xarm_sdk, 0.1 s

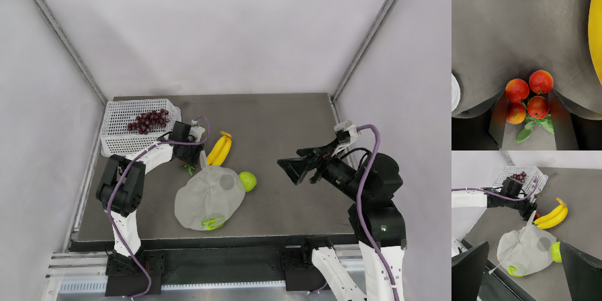R 204 -187 409, 77 63 -14, 52 -74 -43, 87. L 415 126 18, 42 -30 -86, -56 -83 2, 47. Camera -90 -1 969, 49 -2 -87, -3 -100 1
right.set_servo_cartesian([204.2, -187.3, 409.4, -108.1, -63.2, -34.4])
right.set_gripper_position(850)
left.set_servo_cartesian([414.7, 126.2, 17.8, 178.8, -30.9, -33.4])
left.set_gripper_position(462)

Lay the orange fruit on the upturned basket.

right.set_servo_cartesian([204.2, -187.3, 409.6, -108.1, -63.3, -34.4])
left.set_servo_cartesian([411.7, 125.9, 14.9, 178.5, -30.5, -33.6])
left.set_gripper_position(32)
